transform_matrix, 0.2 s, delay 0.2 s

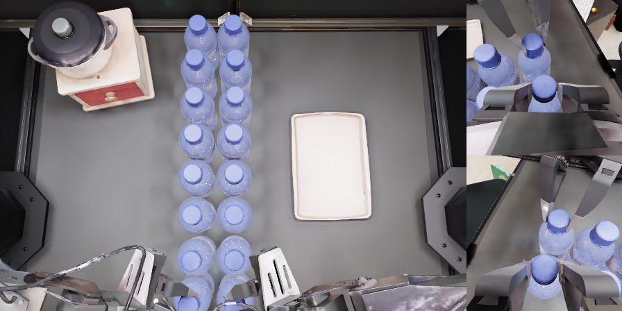R -125 -1 154, -18 70 -69, 97 26 0, 28. L -122 70 149, -20 -68 -70, -96 28 0, 28. Camera 6 -6 688, 18 1 -98, -1 -100 -1
right matrix: -0.177 0.967 -0.184 -0.125 0.671 0.255 0.696 -0.001 0.720 0.000 -0.694 0.154; gripper: 0.028
left matrix: -0.193 -0.961 -0.200 -0.122 -0.674 0.278 -0.684 0.070 0.713 0.003 -0.702 0.149; gripper: 0.028

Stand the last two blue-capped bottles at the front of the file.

right matrix: -0.173 0.968 -0.183 -0.123 0.682 0.252 0.686 -0.003 0.710 -0.006 -0.704 0.147; gripper: 0.000
left matrix: -0.199 -0.959 -0.201 -0.120 -0.678 0.283 -0.678 0.072 0.707 0.002 -0.707 0.141; gripper: 0.000
